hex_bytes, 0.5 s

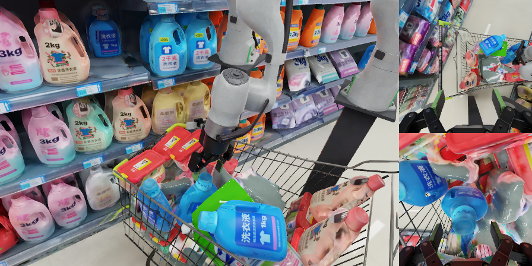R 72 605 569, -12 99 -5, 83 13 55, 88. L 520 49 504, -27 88 -40, -84 -2 54, 88. Camera 1454, 5 61 79, 100 -8 0

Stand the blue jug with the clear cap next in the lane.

8007F88607F87DD809000800800800800800800000
